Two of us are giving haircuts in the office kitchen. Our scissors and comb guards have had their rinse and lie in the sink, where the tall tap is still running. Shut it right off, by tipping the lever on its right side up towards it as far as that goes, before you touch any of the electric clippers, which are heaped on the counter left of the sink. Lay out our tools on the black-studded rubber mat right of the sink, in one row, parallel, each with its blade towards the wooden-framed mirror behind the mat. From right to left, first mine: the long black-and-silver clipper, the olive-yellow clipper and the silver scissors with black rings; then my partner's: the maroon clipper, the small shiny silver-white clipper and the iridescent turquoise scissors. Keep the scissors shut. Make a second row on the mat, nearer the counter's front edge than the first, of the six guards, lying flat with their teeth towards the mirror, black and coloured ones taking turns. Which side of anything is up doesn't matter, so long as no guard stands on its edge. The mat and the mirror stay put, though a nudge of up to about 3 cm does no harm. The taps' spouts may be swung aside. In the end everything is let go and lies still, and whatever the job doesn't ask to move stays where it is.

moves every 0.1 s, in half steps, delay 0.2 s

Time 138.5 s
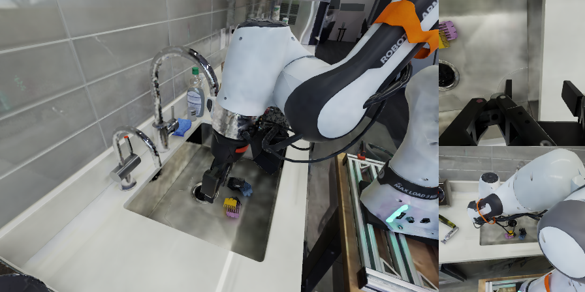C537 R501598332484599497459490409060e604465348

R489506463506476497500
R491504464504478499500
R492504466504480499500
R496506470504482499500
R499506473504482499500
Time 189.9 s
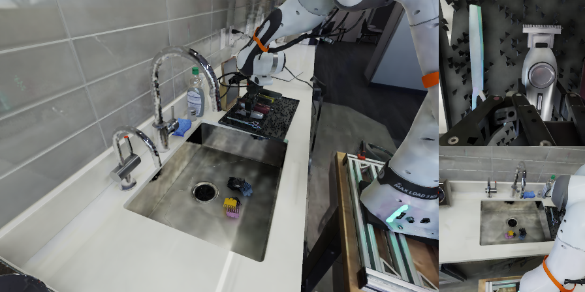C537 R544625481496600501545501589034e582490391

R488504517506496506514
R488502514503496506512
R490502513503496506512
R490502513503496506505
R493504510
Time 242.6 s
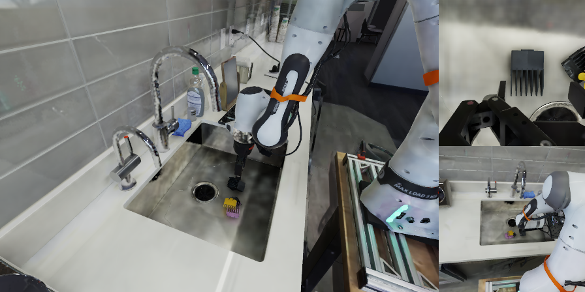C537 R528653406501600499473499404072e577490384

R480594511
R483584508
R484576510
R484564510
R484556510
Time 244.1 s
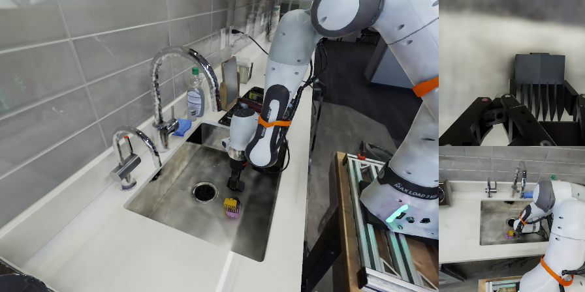C537 R526672407500600500473500404052e567506388

R500512500500502500460
R500512500
R500512500
R500512500
R500512500
R501484501
R501458501
R510422510
R521386519
R546356536
R572340550
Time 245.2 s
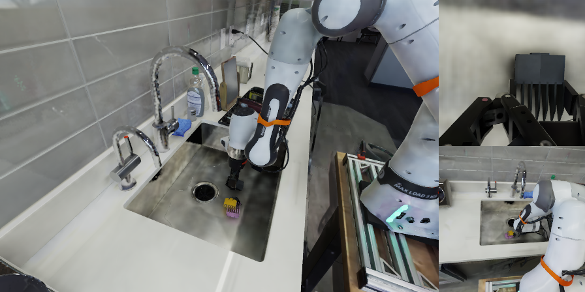C537 R524668409499600502472501404052e570503387

R570370535
R580370534494498497490
R583370532494498497490
R587362539494500497490
R592350547
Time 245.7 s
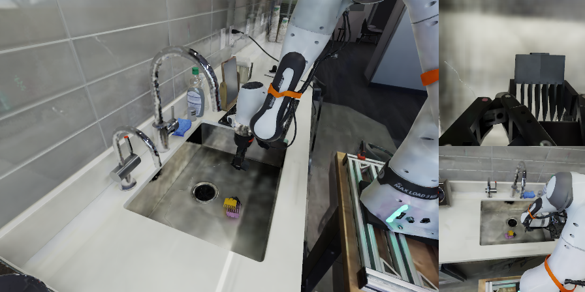C537 R530650419499600502469502405052e581489387

R574380526
R572384520496500498490
R570388516
R556412504
R544436497
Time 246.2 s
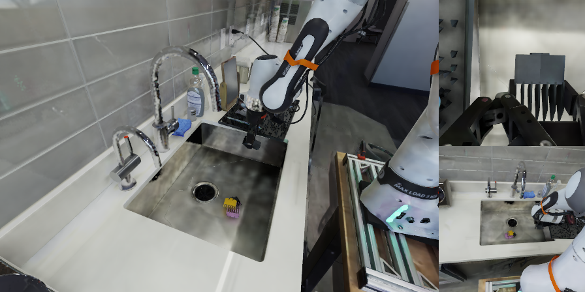C537 R541631430500600502467502406052e596477385

R531460484494496500490
R523476475494496500490
R520482475494496500490
R520480478494496500490
R519480485
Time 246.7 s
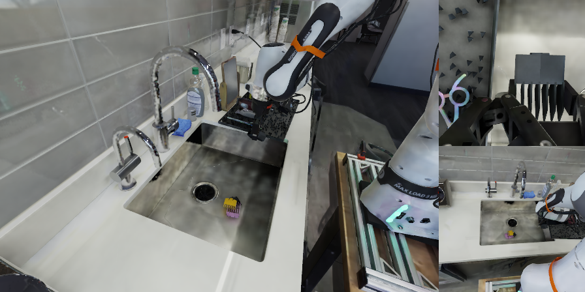C537 R545624433500600502466502406052e602472381

R514482492
R509488497
R503494497
hold
R497504500
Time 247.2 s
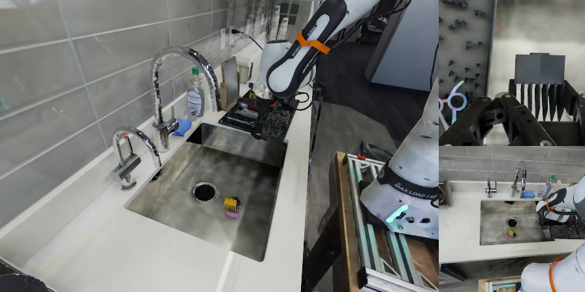C537 R547621431500600500468500405052e604470379

R496506501
R497506503
R497504503
R497504503
R497504503
R497504503
R497504503
R511496529
R526486553500502500490
R533482566
R541476577501504499490
R545472582
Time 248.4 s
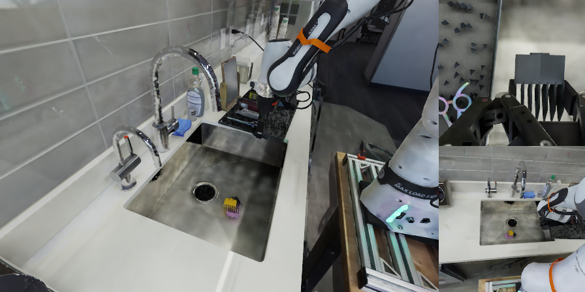C537 R549621433500600500467500406052e605470379

R546470583500504500490
R537474567
R540476567
R539478570499502499490
R544478577
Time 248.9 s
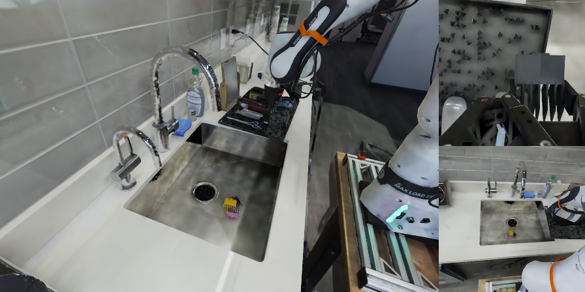C537 R557617447499600500464500407052e608470382

R537482567
R538490572500502500490
R539496576500502500490
R545500584499504499490
R537502573
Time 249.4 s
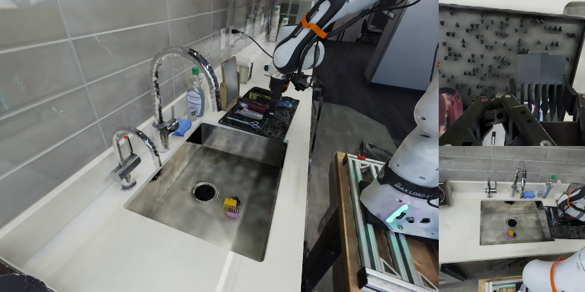C537 R565613459499600500463500407052e611470384

R538504577
R538504580499502499490
R542504587
R537504573500502500490
R538504577500502500490
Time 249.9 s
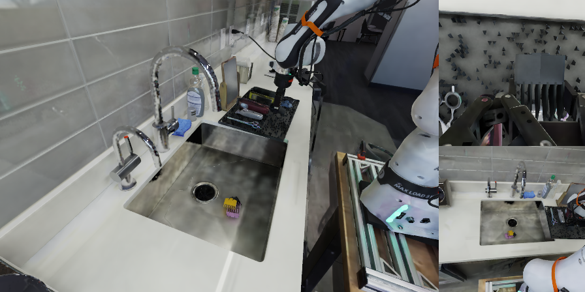C537 R573613472500600500460500408052e612473389

R539504579499504499490
R545504587
R537504576
R538510577499502499490
R539516579
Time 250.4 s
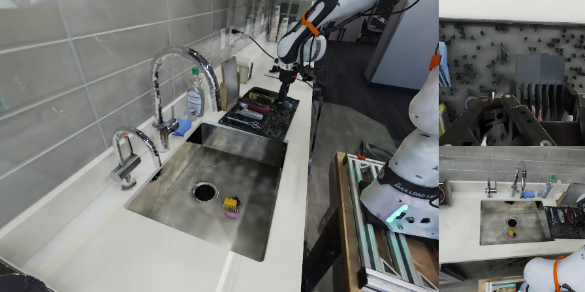C537 R582613486500600500458500409052e613477396

R541518583500502500490
R532516569
R522530549
R509540530
R502546517
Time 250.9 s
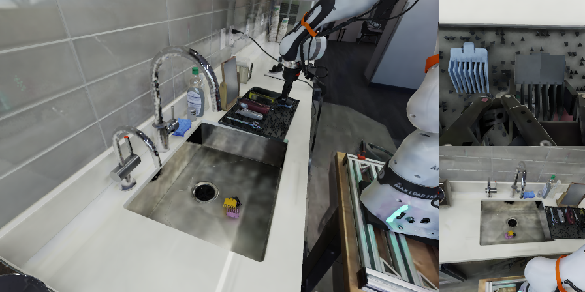C537 R588614497499600500457500410052e614482402

R501544516
R500534517
R500526520
R500522520
R500522517
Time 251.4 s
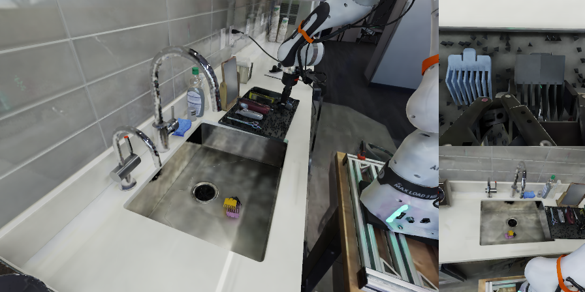C537 R589622498500600498456498410052e613486407

R500518517
R500520514
R500520514
R500518514
R500512514
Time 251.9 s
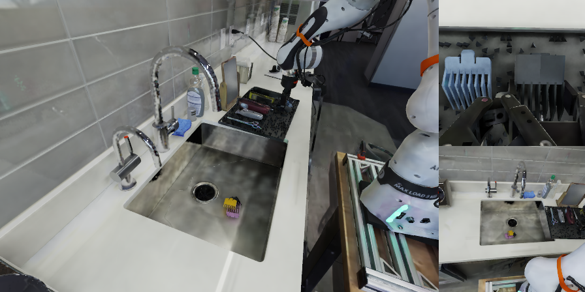C537 R589624498500600498456498410052e612487408

R498508516
R498504516504500499514
R498504516504500499512
R500504514504500499512
R500504511503500500505
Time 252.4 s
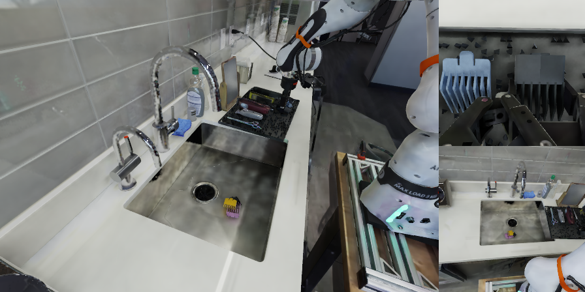C537 R589626498500600498456499410055e612488409

R501504507
R501502504
hold
hold
hold
